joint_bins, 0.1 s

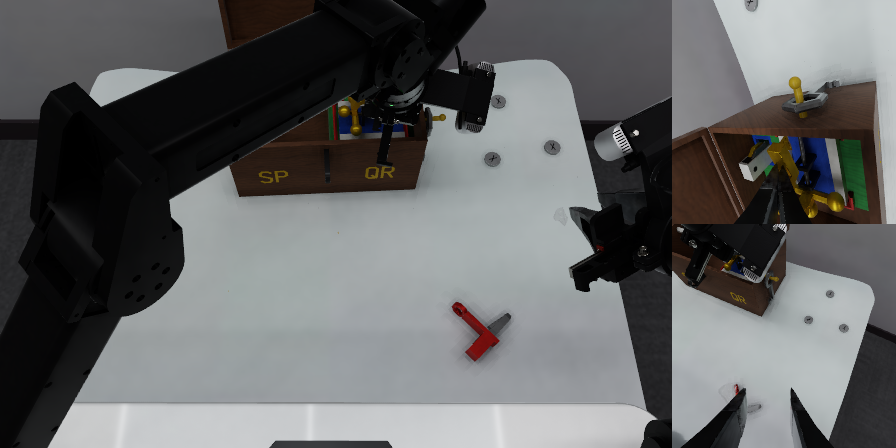R joints 5 40 36 -41 -15 -16, 231 -244 221, 64 30 -71, 43 -90 0, 30. L joints -45 139 126 -48 -17 62, 432 -91 136, 48 -14 -87, -83 23 -50, 0. Camera 5 2 691, 43 -2 -90, -5 -100 0

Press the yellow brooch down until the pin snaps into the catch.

128 128 128 128 128 128 87 128 130 127 130 128 128 0
